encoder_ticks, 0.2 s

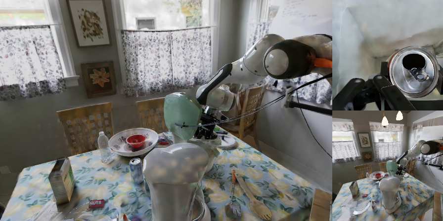R joints -20 40 -5 -96 36 126 58, 629 -194 139, 11 41 -90, 97 -26 0, 55. Camera 171 558 701, 63 -68 -37, -75 -66 -6
1816,2499,1991,952,2453,3486,2703,55

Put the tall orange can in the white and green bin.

1817,2496,1991,950,2453,3486,2705,54
